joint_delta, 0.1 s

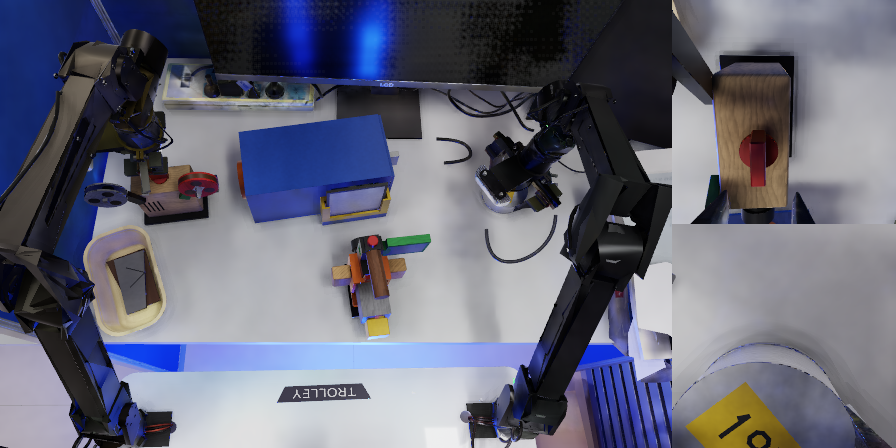R joints -11 128 104 -73 -10 -132, 400 -354 25, -11 19 -98, 87 50 0, 78. L joints -10 114 114 -85 -9 -107, 396 263 156, 7 14 -99, 99 12 8, 32. Camera 7 -2 856, 37 -3 -93, -2 -100 3

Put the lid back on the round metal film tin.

R491518520479479481459 L500500500500500500499
